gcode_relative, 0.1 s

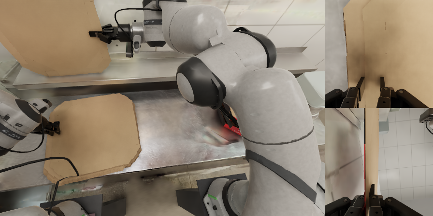R 705 188 386, 2 100 -1, -99 2 13, 3. L 387 453 58, 0 -6 -100, 10 -99 6, 30. Camera 71 -8 833, 46 -12 -88, -13 -99 7

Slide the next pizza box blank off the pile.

T1 G91 G1 X0.0 Y0.0 Z0.0 A-0.1 B0.2 C-0.1 S0.0
T2 G91 G1 X0.2 Y0.1 Z0.3 A0.0 B0.0 C0.0 S29.8
